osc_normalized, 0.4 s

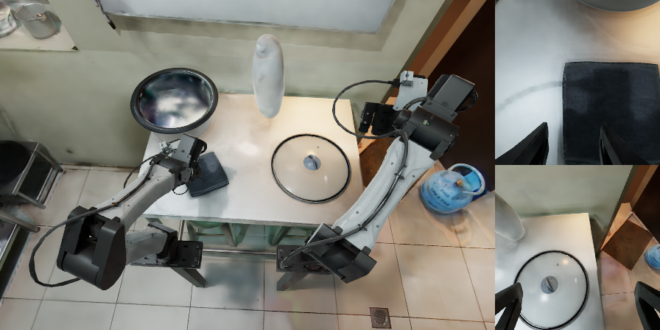R 272 -341 362, 75 -7 -65, -9 -100 0, 98. L 243 191 80, 46 18 -87, 47 -88 6, 46. Camera -169 -19 877, 49 1 -87, 4 -100 2

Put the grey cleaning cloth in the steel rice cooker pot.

[0.000, 0.000, 0.000, 0.000, 0.000, 0.000, -1.00, -0.004, -0.007, 0.003, -0.004, 0.001, -0.012, 0.10]
